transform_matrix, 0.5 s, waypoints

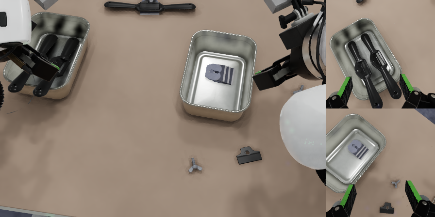R 485 -219 117, 50 20 -84, 57 -81 15, 90. L 472 227 100, 44 -16 -88, -56 -82 -13, 90. Camera -35 -59 752, 54 5 -84, 10 -99 0
right matrix: 0.647 0.571 0.505 0.485 0.556 -0.807 0.201 -0.219 0.522 0.151 -0.840 0.117; gripper: 0.090
left matrix: 0.705 -0.557 0.440 0.472 -0.547 -0.821 -0.163 0.227 0.452 -0.126 -0.883 0.100; gripper: 0.090

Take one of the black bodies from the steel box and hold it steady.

right matrix: 0.568 0.733 0.375 0.501 0.743 -0.652 0.148 -0.184 0.353 0.194 -0.915 0.108; gripper: 0.054
left matrix: 0.824 -0.336 0.456 0.440 -0.325 -0.940 -0.104 0.221 0.463 -0.062 -0.884 0.103; gripper: 0.044
